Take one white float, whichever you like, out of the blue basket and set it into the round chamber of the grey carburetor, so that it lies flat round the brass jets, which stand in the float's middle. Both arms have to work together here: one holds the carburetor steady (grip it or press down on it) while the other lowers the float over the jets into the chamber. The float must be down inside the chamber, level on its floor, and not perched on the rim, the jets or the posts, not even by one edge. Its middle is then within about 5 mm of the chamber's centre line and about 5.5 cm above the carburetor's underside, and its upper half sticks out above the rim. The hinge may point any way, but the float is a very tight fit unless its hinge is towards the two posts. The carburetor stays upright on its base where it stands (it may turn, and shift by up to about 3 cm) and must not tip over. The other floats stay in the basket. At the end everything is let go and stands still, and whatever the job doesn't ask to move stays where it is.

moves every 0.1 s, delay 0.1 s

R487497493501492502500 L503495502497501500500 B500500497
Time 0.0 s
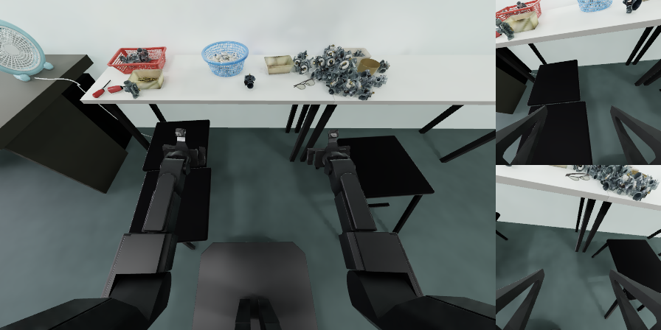C559 R579636348511556582599484497099e583609231 L442633348492554584599513501099e436609231

R473494486501484504500 L509489505494502499500
R471493479502482503500 L513481508495502498500
R471493479502481502500 L514473513497503498500
R467493479501481503500 L514475512496503498500
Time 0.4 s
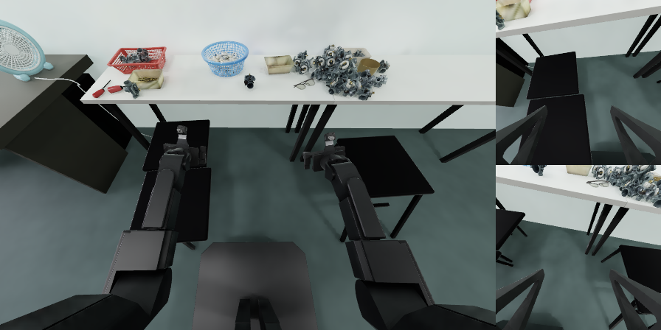C559 R569634344492555583598490516099e587608227 L443632347493564576599512499099e435609233

R468491480502481503500 L514478510496503498500
R468492480502481503500 L514479511496503498500
R469494479501481503500 L513479510495503499500
R468494479502481503500 L514478511495503498500
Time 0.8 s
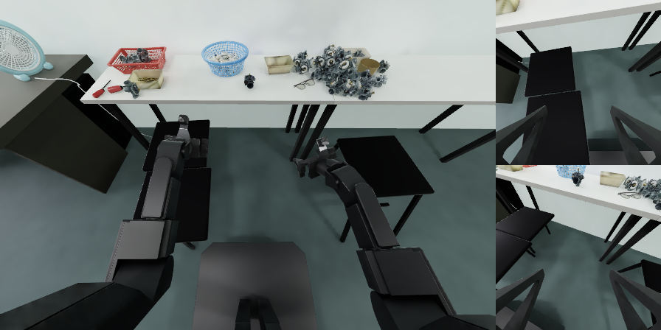C559 R556630337467551579591494542099e593606224 L446627349496572569599510495099e435608240

R468494478502481503500 L514478511496503498500
R467495477501480504500 L513479510496503499500
R468495478501480504500 L515480509495503498500
R469495480501481503500 L516479510495503498500
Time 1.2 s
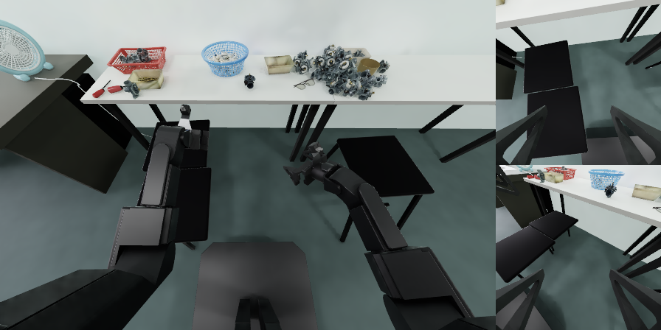C559 R543627329443547568576498565099e598604225 L449622351498580561599508492099e435606247

R469493481501481503500 L517479511496503498500
R468490484502481504500 L518481510495504497500
R470491485503482504500 L517483508494504497500
R473494485501483503500 L514484509495503498500
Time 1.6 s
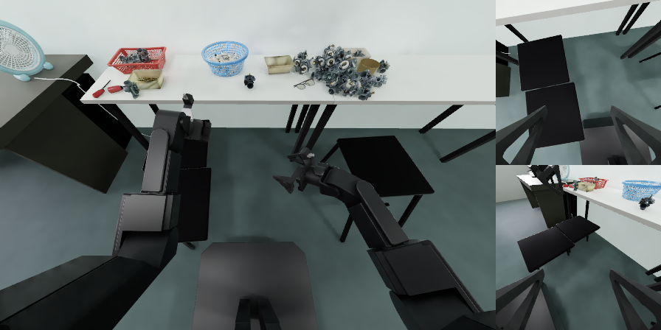C559 R529624320425541551556499583099e601602229 L453615353502585553599505488099e436604255

R477497487500485502500 L514489508496502498500
R483497491501488502500 L513493507496502498500
R491499495500494501500 L511496505497502499500e497494512
R493500495500495500500 L509495505498502499500e495493511
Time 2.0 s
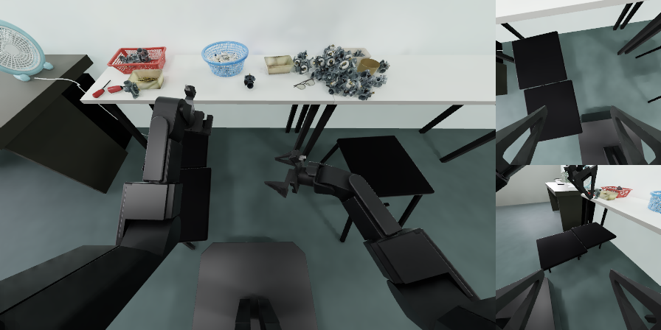C559 R520621316415537537540499592099e602602234 L456611354505588547599502486099e437602261

R491499493500493501500 L507496504497502500500
R490498494500493501500 L501496505
R493498497500495501500 L502495505499501500500
R493498496500495501500 L503497504e492493508
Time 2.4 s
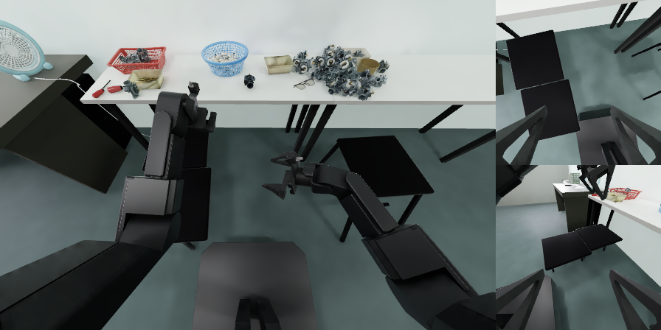C559 R517621313412536531533499594099e602601237 L459609355506589544599500485099e437600264

R493499496500495501500 L503496505498501500500e490492510
R493499496500495501500 L499496504
R493499496500496501500 L501496505499501500500
R495499498500497501500 L503499503
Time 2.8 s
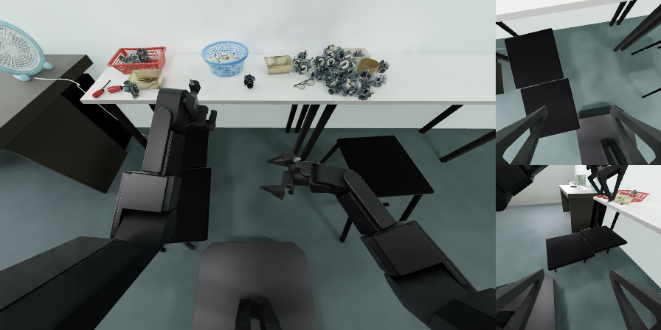C559 R515620312410535526528499596099e602601238 L460608355508590542599499484099e434598266

R497499499 L498499504e488492506
L499499503e492494505
R498500499 L498499503
R498500499 L499499504
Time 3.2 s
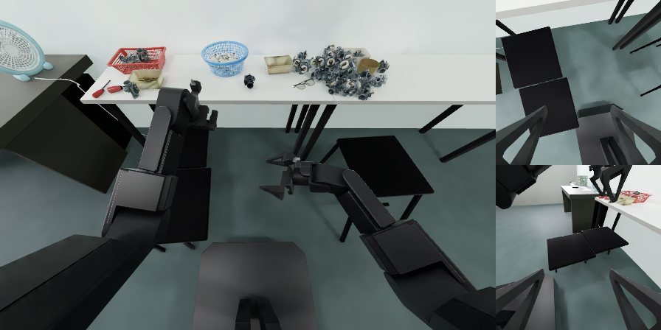C559 R514620312410535525527499596099e602601239 L460608355508591541599499483099e431597267

R498500499 L500499504
L500499503
hold
hold
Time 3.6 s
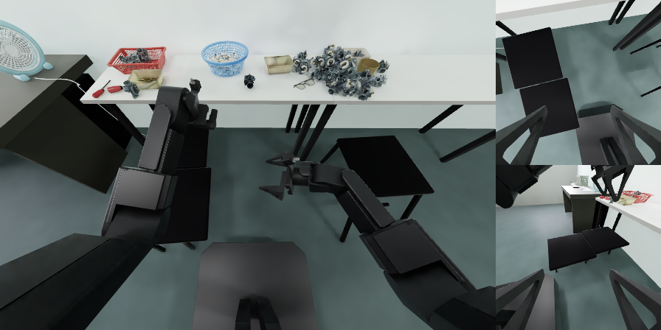C559 R514620311410535524526499597099e602601240 L460608356508591541599499484099e431596267

hold
B505499500
B510498500
B515498500
B519497501
B520496501
B520496501
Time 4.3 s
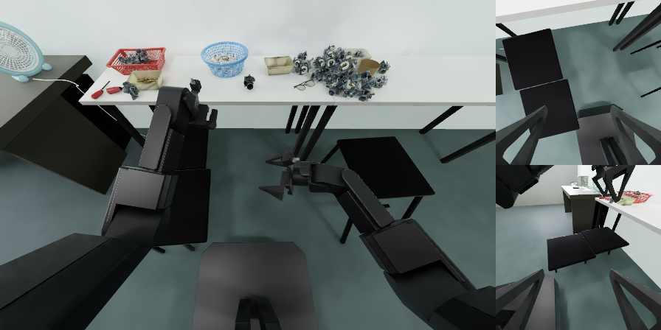C559 R511618311410535525526499597099e598598239 L457606356508591541599499483099e428594268

B520496501
B520496501
B520496501
B520496501
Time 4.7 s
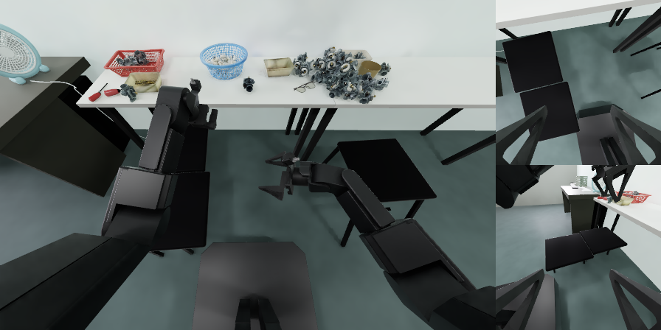C560 R514618316409535524525499597099e602599244 L459606360507591541599499484099e431594271

B520496501
B520496501
B521496501
B521496501
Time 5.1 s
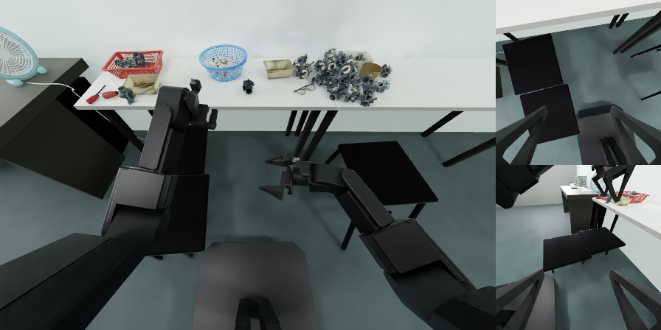C559 R511619311410535525526499596099e598600239 L457607356508591541599499483099e428595268

B521496501
B520496501
B520496501
B520496501
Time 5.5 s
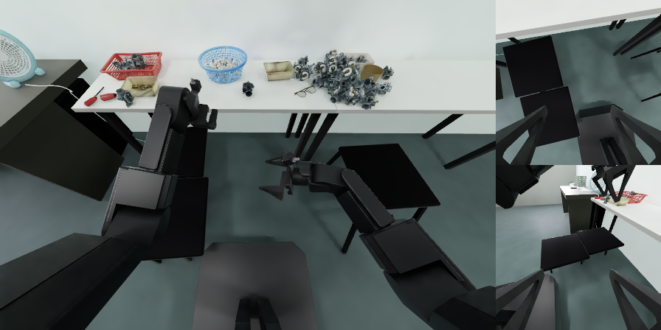C559 R513615314409535523525499597099e602596244 L459603359507591541599499484099e431591270

B520496501
B520496501
B520496501
B520496502
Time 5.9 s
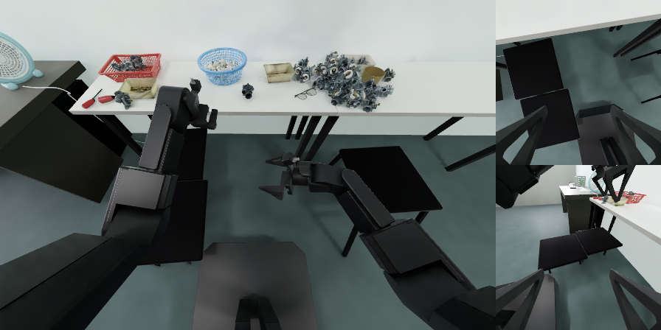C559 R512617313410535525526499596099e599598241 L458605358508591541599499483099e429593270

B520496502
B520496501
B520496501
B520496501
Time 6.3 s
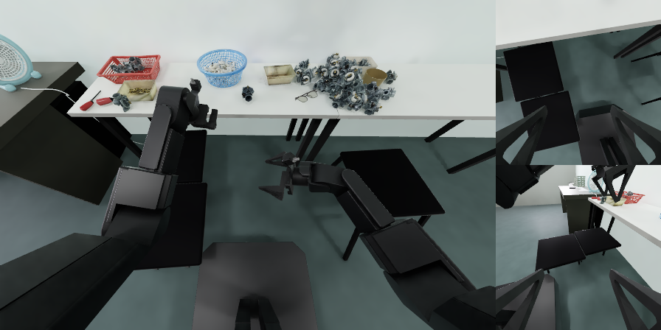C559 R512618313409535524526499597099e599599241 L458606358508591541599499483099e429594269

B521496501
B521496501
B521496501
B520496502
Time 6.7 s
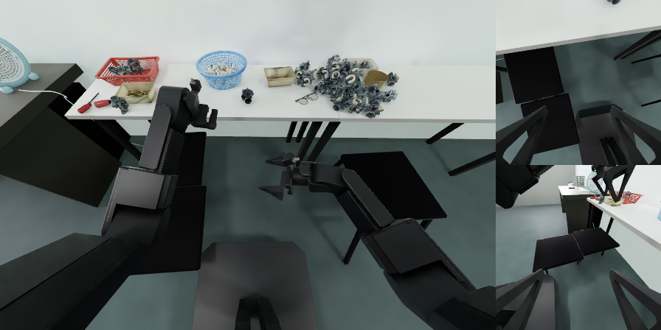C559 R514613314410535525526499596099e601594241 L460601358508591541599499483099e431589270

B520496502
B520496501
B520496501
B520496501
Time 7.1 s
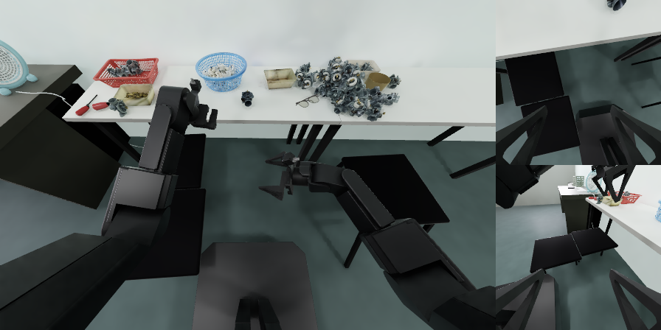C559 R511618312409535524526499597099e599598240 L457606357508591541599499483099e428594268

B520496501
B520496501
B520496501
B520496502
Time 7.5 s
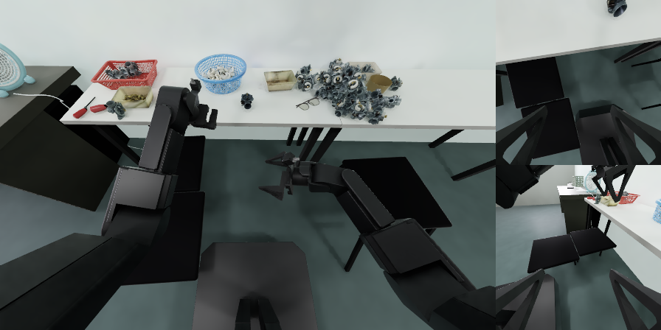C559 R507613315409535524526499597099e595594244 L453601360508591541599499483099e424589271

B520496502
B520496502
B520496501
B521496501
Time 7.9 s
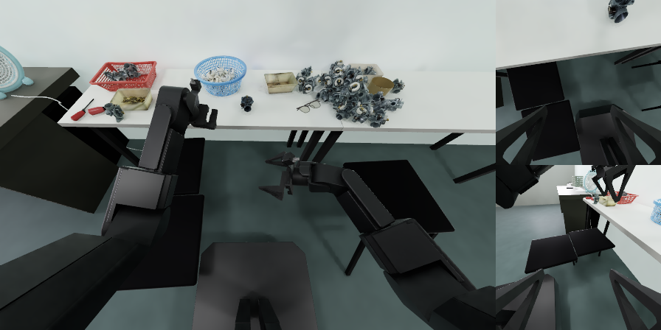C558 R512617314409535524525499597099e599598242 L457606358507591541599499484099e429594269

B521496501
B521496501
B520496501
B520496502
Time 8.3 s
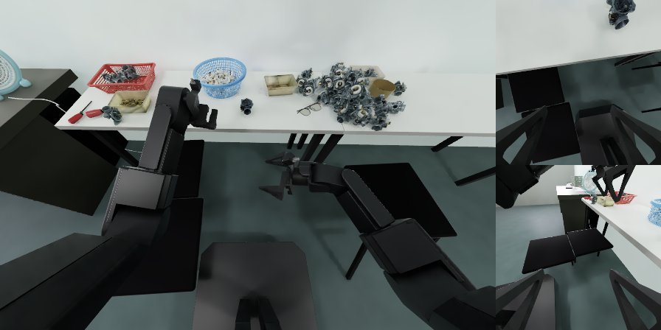C559 R512620315409535524526499597099e599601243 L458608359508591541599499483099e429596271

B520496502
B520496501
B520496501
B520496501
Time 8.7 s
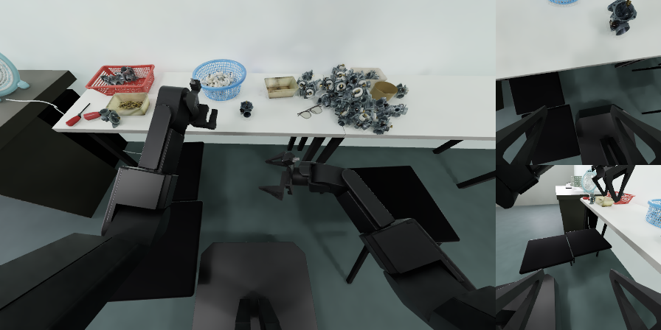C559 R513615312410535525526499596099e600595240 L459603357508591541599499483099e429591269

B520496501
B520496501
B520496501
B520496502
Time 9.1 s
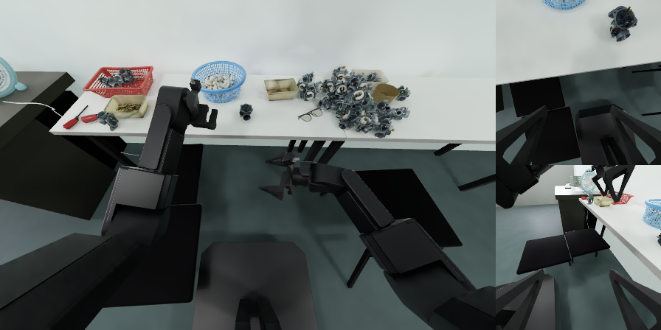C558 R513616314409535524526499597099e601597242 L459604358508591541599499483099e430592270

B520496502
B520496501
B521496501
B521496501
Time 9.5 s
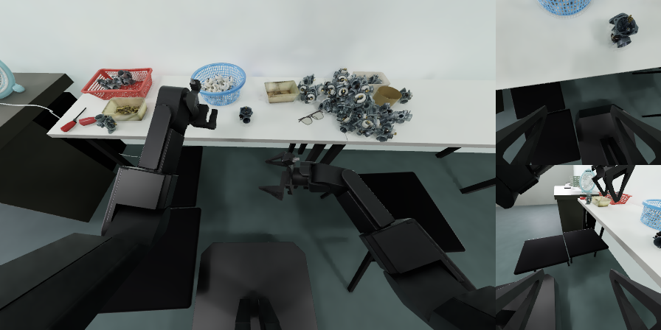C560 R508622314410535525526499596099e595603241 L454610359508591541599499483099e425598270

B521496501
B520496501
B520496502
B520496502
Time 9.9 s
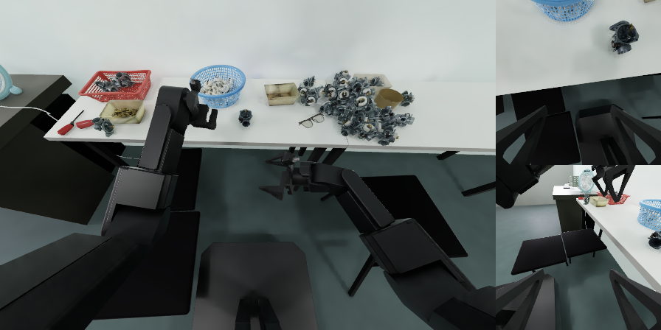C559 R509622314409535524525499597099e597603243 L454610358507591541599499484099e426598269

B520496501
B520496501
B520496501
B520496501
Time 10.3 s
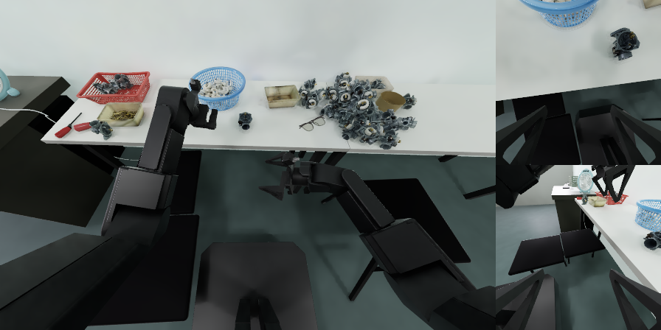C560 R511619311409535523525499597099e600600240 L457607355507591541599499484099e429595266

B520496501
B520496502
B520496502
B520496501
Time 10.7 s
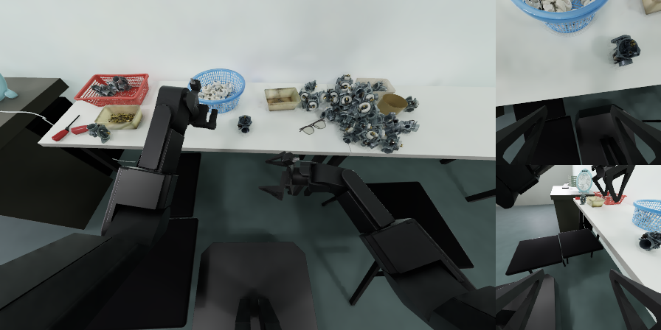C559 R510618311410535525526499596099e597598238 L456606356508591541598499483099e427594267

B520496501
B520496501
B520496501
B521496501
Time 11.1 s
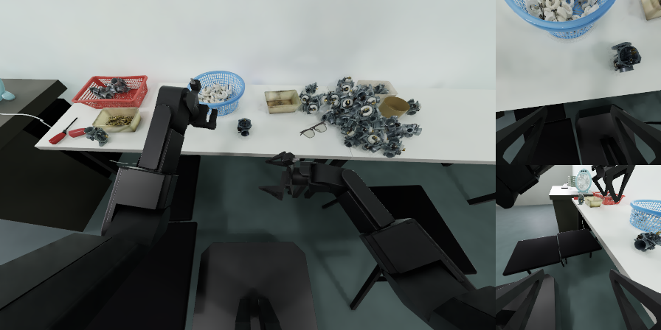C559 R513619312409535524526499597099e600600241 L459607357508591541599499483099e430595269

B521496502
B521496502
B520496501
B520496501
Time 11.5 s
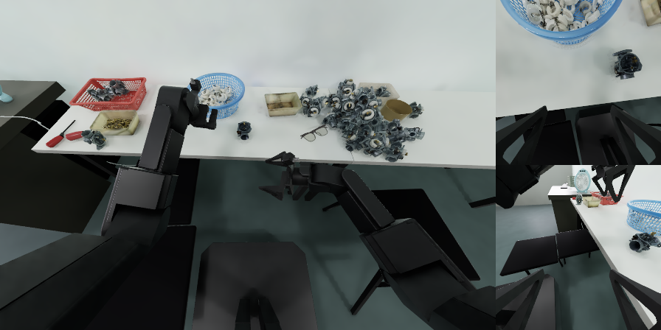C560 R513619311410535525527499596099e600600238 L459607356508591541598499482099e430595268

B520496501
B520496501
B520496502
B520496501
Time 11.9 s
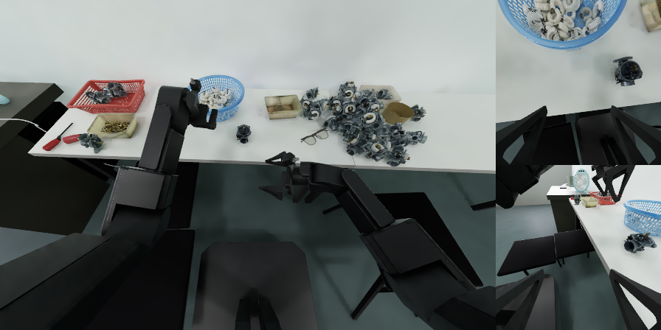C559 R512619312410535525526499596099e600600240 L459607357508591541599499483099e429595269

B520496501
B520496501
B520496502
B520496502
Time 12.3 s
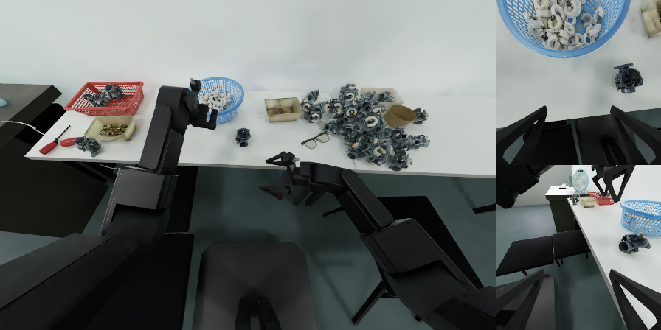C559 R510614313410535525526499597099e597595241 L456602358508591541599499483099e427590269

B520496501
B520496501
B520496501
B521496501
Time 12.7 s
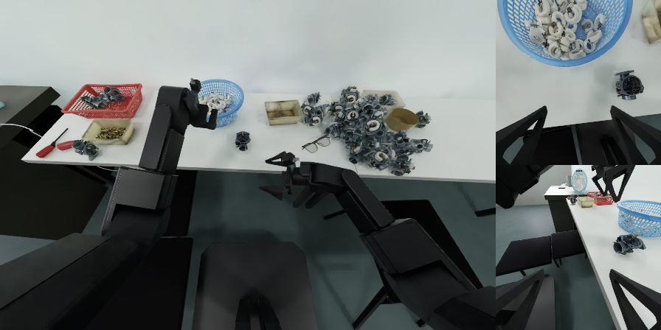C559 R515618310409535524525499597099e603599239 L461606355507591541599499484099e432594266

B521496501
B521496502
B520496502
B520496501
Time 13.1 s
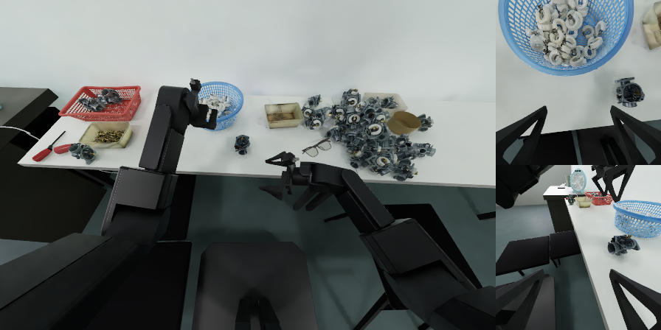C559 R509617311410535525526499597099e596598239 L455605356508591541599499483099e426593268

B520496501
B520496501
B520496501
B520496502
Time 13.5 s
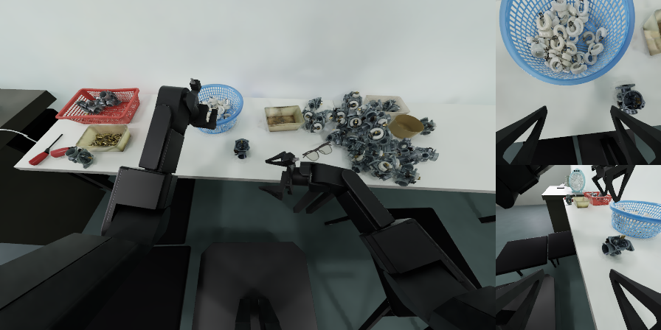C559 R513616311410535525526499596099e600597239 L459604356508591541599499483099e430592268

B520496501
B520496501
B520496501
B520496502
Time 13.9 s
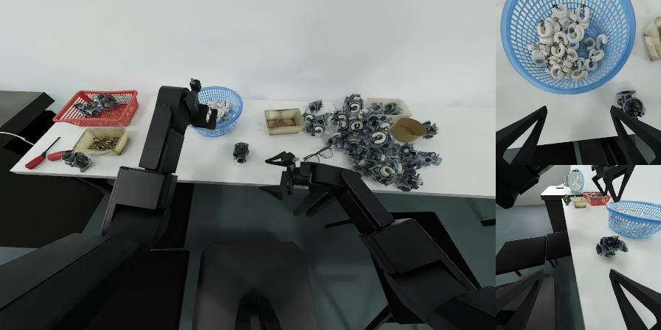C559 R513616313410535526527499596099e600596240 L460604358508591541598499482099e429592270

B520496502
B520496502
B520496501
B520496501
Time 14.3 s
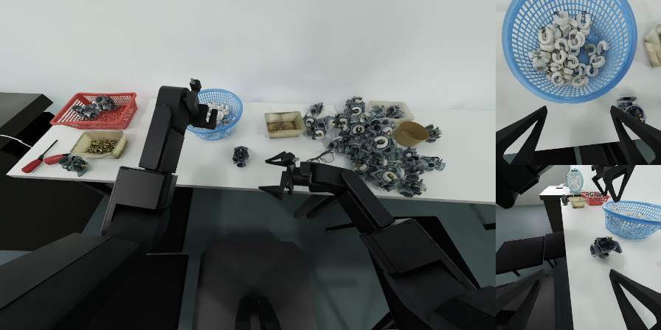C559 R511618313409535524526499597099e599599241 L457606358508591541599499483099e428594270

B520496501
B521496501
B521496501
B521496501
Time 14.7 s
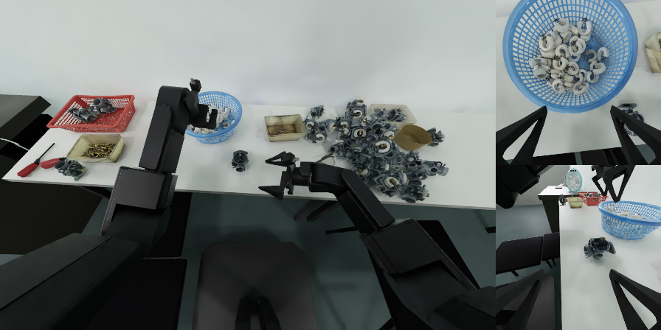C559 R511616311410535525526499597099e598597239 L457605356508591541599499483099e428593268

B520496501
B520496502
B520496502
B520496502
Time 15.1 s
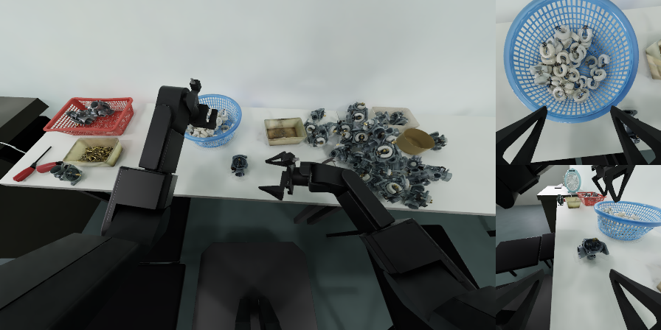C559 R511618314409535524526499597099e599599242 L457606359508591541599499483099e429594270

B520496501
B520496501
B520496501
B520496501
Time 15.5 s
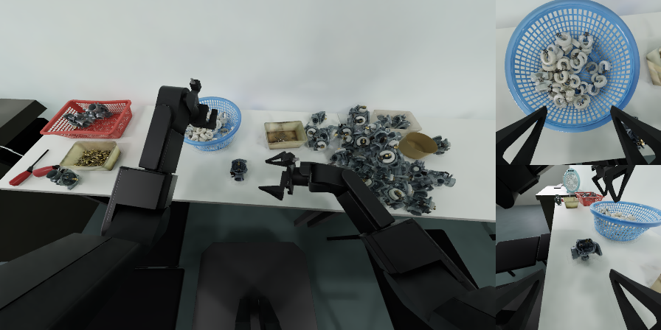C559 R515617313410535525526499597099e603598241 L461605358508591541599499483099e432593269

B520496501
B520496501
B520496501
B515497501
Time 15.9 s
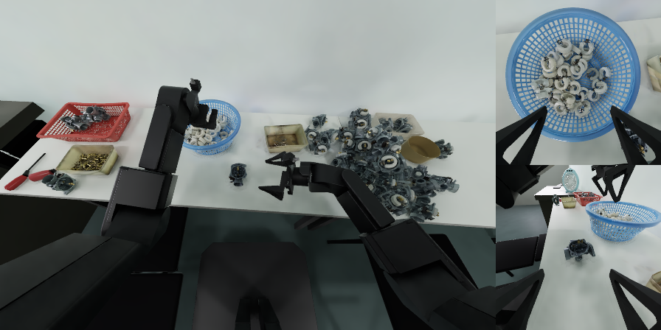C559 R509615310409535524525499597099e597596238 L454603354507591541599499484099e426591265

B511497501
B506498501
hold
hold
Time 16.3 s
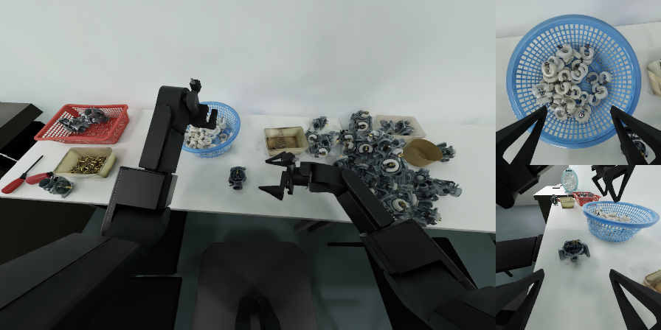C559 R512617311409535524526499597099e599598240 L458606356508591541599499483099e429593268

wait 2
R496504501500497503500 L503502502497493498492
R493508503500495505500 L505506504494486497492
R492514506500494503500 L507506507493487498487
R488511505501493505500 L504506507494487499492
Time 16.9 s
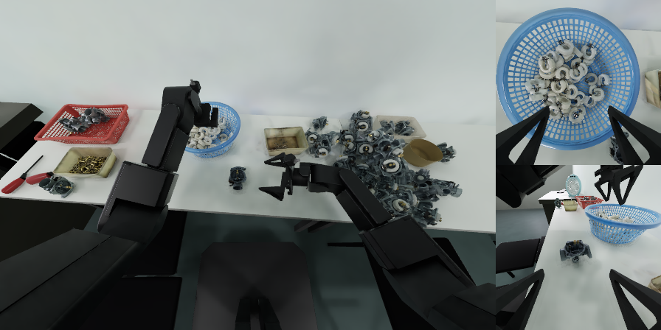C559 R511619311407530520521500598099e599598242 L460607357507592538600494498089e427591271

R486511504500493505500 L503507507494486498487
R488512505499493505500 L507509505492486497492e497479523
R488511505500493505500 L507507506492486497487e499478525
R488512505500493504500 L502505509494486499492
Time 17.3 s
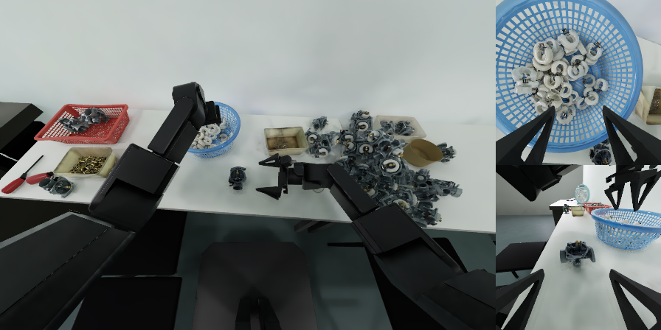C559 R508623313403521511511500599099e596597249 L463610358505596529597489521072e426583279

R487512503500493505500 L503508507493486498487
R487512503500493505500 L507511506492486497491e512487518
R487512503500493504500 L513509507493486497491
R487512503500493504500 L515509507494485497500
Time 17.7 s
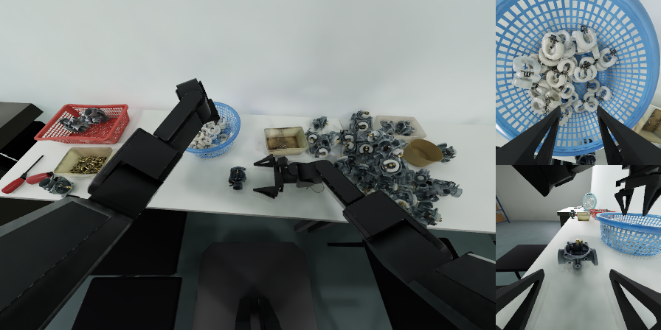C559 R504627314401513502502499600099e594595258 L461613361502598521589489544056e428578286

R491508502499495502500 L514511507494485498500
R495504501 L512512507493485499500e520483521
R497500501 L509510509493484499500e520479522
R496499500 L505509511494485503500
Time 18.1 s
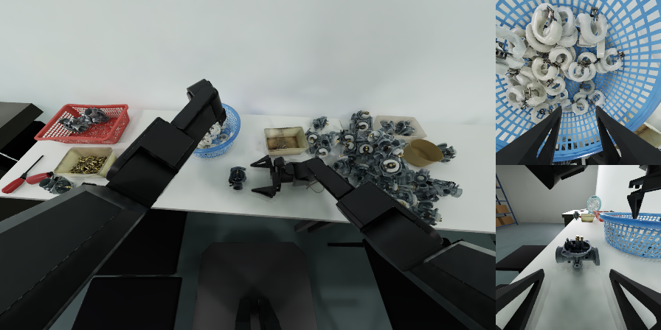C559 R502630314401510497497500600099e591594264 L466618363503599512576490564053e436574293

R496499500 L511512507494485500500
R496498500 L514512503493487498500
R496498500 L510509503494490498500
R497499500 L505503503497494499500
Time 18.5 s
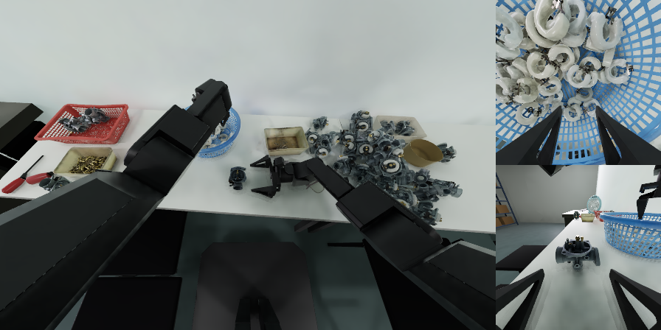C559 R502630314401510497497500600099e591594264 L468623366499600505563497578053e445570298

L506503501497494498500e508490507
L507505502497493498500e511489508
L505502505498494501500
L511503503497493499500
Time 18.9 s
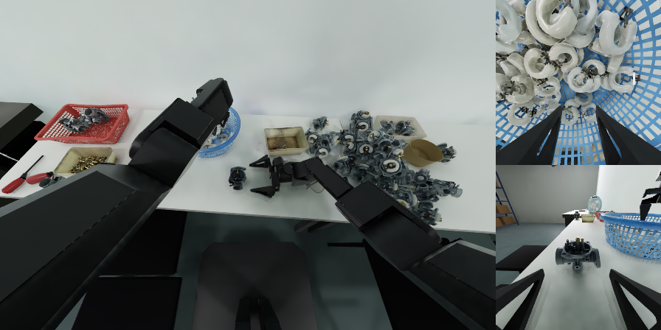C559 R501630314401510496496500600099e591594264 L468625367499600502555499584053e449566301

L510504501497494498500
L508502499497497498500
L505500499
L505499500
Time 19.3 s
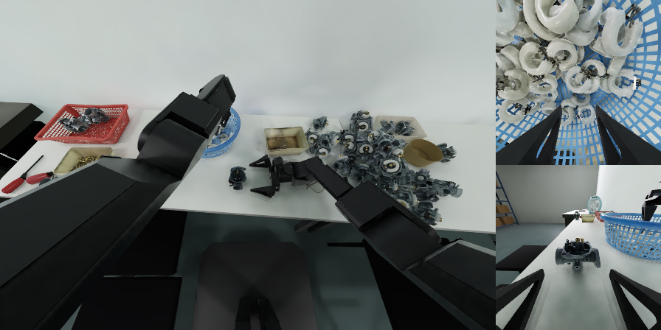C559 R501630314401510496496500600099e591594264 L469626367499600499549501587053e454564303

L506498501
L507497501
L506497501
L504499500
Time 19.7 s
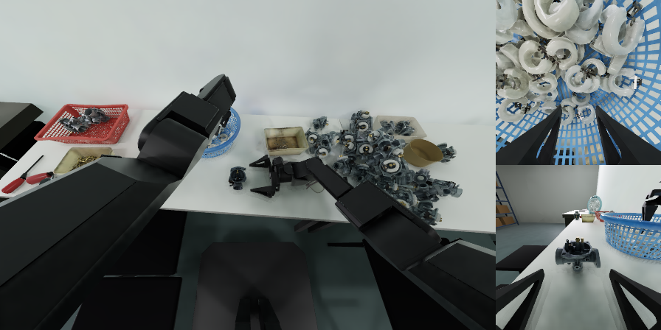C559 R501630314401510496496500600099e591594264 L470626367499600499549501587053e454563303

L501499500
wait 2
R496500500 L502509501501503500500
R492501500501501499500 L504518500501506500500
R492500500 L505518494498504499500
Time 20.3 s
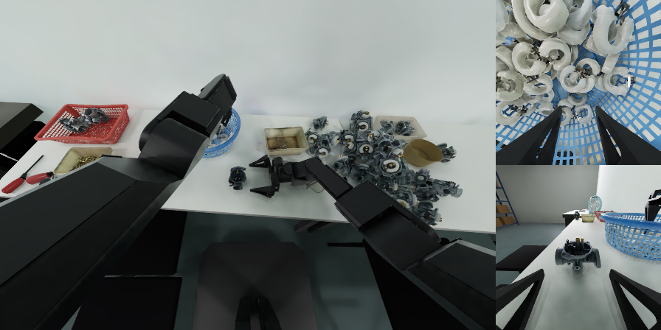C559 R501630314401511496496500600099e590594264 L471627369499600502552499585053e455563303

R492499498 L503516493
R493500498 L500517495
R494500498 L500514494
R495499499 L500512494
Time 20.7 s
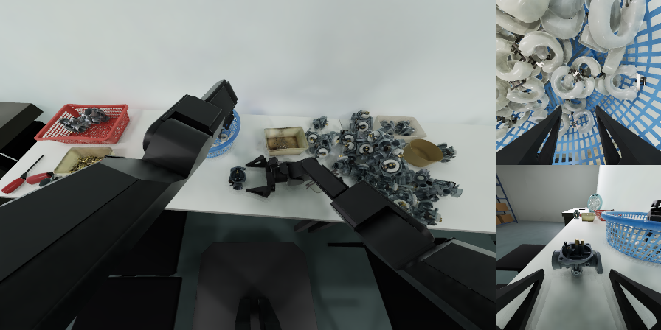C559 R497630314401512496496499600099e588595264 L472632369500600501555499584053e456564303

R497500499 L500510497
R497500499 L501509497
R495501498 L501508498499497500500
R494502498 L500507498499494500500
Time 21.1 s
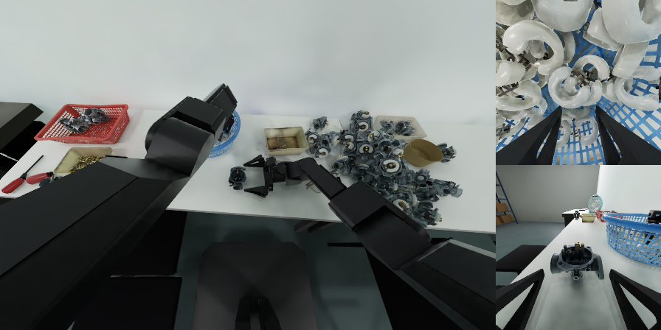C559 R496630314401511496496499600099e587595265 L472636368499600501554500584053e458563303

R494502498 L501505497499489499495
R494503498 L501503496498484499495
R497503498 L502502496498490498500
R499503498 L502500494497498498500
